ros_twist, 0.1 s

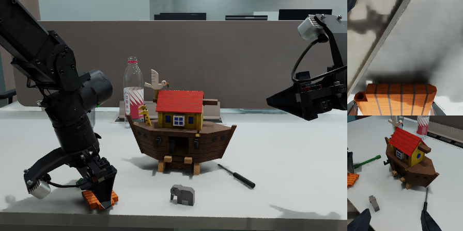R 244 -169 206, 71 63 -32, 66 -75 -1, 49. L 284 138 22, 14 -21 -97, 84 55 0, 68. Camera -223 -18 306, 96 4 -26, 4 -100 0

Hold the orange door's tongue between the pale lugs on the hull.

right_twist: {linear: {x: 0.000, y: 0.000, z: 0.000}, angular: {x: 0.00, y: 0.00, z: 0.00}}
right_gripper: {position: 0.050}
left_twist: {linear: {x: 0.000, y: 0.002, z: -0.025}, angular: {x: 0.00, y: 0.00, z: 0.00}}
left_gripper: {position: 0.028}
